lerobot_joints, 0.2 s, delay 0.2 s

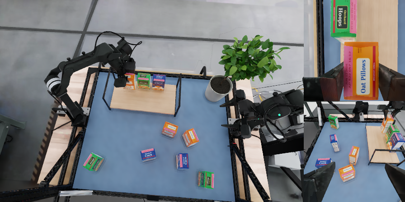R joints 22 43 72 -68 19 15, -22 -264 344, 1 81 -59, 100 -2 0, 80. L joints 46 97 83 -63 14 45, 224 185 174, -1 -34 -94, -100 2 0, 40. Camera -269 26 1016, 39 2 -92, 7 -100 2
{"right_j1.pos": 22.2, "right_j2.pos": 43.4, "right_j3.pos": 72.4, "right_j4.pos": -67.9, "right_j5.pos": 18.9, "right_j6.pos": 14.5, "right_grip.pos": 100, "left_j1.pos": 45.7, "left_j2.pos": 96.6, "left_j3.pos": 82.7, "left_j4.pos": -63.1, "left_j5.pos": 13.5, "left_j6.pos": 45.1, "left_grip.pos": 50}

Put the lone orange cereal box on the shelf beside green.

{"right_j1.pos": 22.2, "right_j2.pos": 43.4, "right_j3.pos": 72.4, "right_j4.pos": -67.9, "right_j5.pos": 18.9, "right_j6.pos": 14.5, "right_grip.pos": 100, "left_j1.pos": 48.4, "left_j2.pos": 100.9, "left_j3.pos": 84.8, "left_j4.pos": -61.6, "left_j5.pos": 14.2, "left_j6.pos": 47.7, "left_grip.pos": 45}
